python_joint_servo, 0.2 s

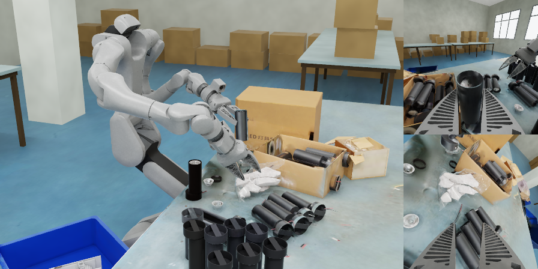R joints -22 -69 -71 -68 16 31 58, 616 -299 174, 35 57 -75, 84 16 52, 56. L joints 108 8 9 -153 2 55 -24, 490 21 253, 80 -52 -29, -54 -84 2, 53. Camera 950 -1733 850, -32 88 -34, 94 34 0
right.servo_j([-0.382, -1.203, -1.248, -1.185, 0.288, 0.543, 1.012])
right.gripper.move(0.056)
left.servo_j([1.885, 0.140, 0.149, -2.676, 0.041, 0.961, -0.413])
left.gripper.move(0.053)

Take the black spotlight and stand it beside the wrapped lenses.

right.servo_j([-0.424, -1.230, -1.192, -1.249, -0.056, 0.568, 0.821])
right.gripper.move(0.057)
left.servo_j([2.096, 0.109, 0.058, -2.766, 0.066, 0.898, -0.416])
left.gripper.move(0.036)
